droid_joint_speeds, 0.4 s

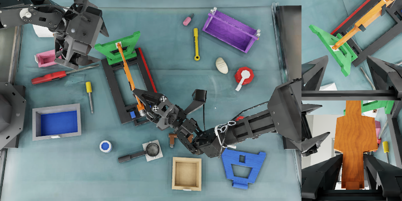R joints 14 34 29 57 -76 67, 45 34 100, 65 76 2, 0 2 -100, 29. L joints 29 -15 34 -20 42 63, 144 129 184, 4 -52 -85, -92 31 -24, 59. Camera -155 2 783, 26 0 -97, 1 -100 0

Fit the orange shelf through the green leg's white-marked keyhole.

[-0.01, 0.02, -0.02, 0.00, -0.01, -0.03, 1.00, 0.00, 0.00, 0.00, 0.00, 0.00, 0.00, 0.08]
